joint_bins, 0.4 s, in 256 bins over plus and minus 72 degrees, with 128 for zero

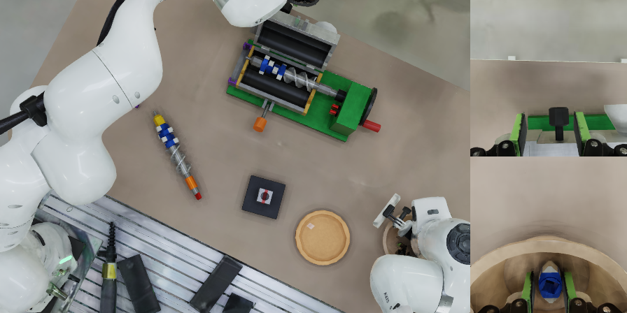R joints 30 -11 -23 -152 -9 141 -63, 408 -362 18, 0 0 -100, 98 -20 0, 29. L joints -12 43 -19 -54 19 106 -31, 749 126 177, 21 1 -98, 6 -100 0, 50. Camera 275 16 1325, 10 5 -99, 44 -90 0

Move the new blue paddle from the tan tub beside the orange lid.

128 126 128 128 127 125 129 0 128 128 128 128 128 128 128 146
